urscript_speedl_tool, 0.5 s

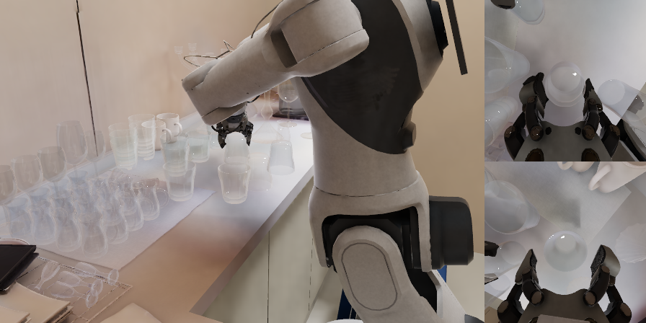R -93 411 1490, -48 87 -10, -20 0 98, 107. L -22 436 1330, 3 86 50, 100 0 -5, 69. Camera 509, 0 35 94, 100 1 0

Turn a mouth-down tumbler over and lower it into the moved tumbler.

speedl(in_tool([0.045, -0.078, -0.084, 0.44, 0.22, 0.36]), a=5) # right
rq_move(26) # right
speedl(in_tool([0.020, -0.007, -0.117, -0.18, 0.59, -0.22]), a=5) # left
rq_move(151) # left
